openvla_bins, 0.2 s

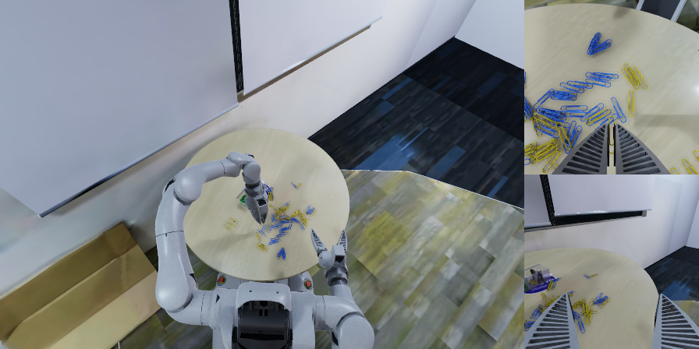R 273 239 1231, 3 -59 81, 100 4 -1, 119. L -4 216 1375, 13 75 65, -92 35 -21, 7. Camera 1317, 0 -56 -83

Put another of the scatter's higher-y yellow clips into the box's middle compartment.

128 128 128 128 128 128 253 129 113 132 131 125 119 11
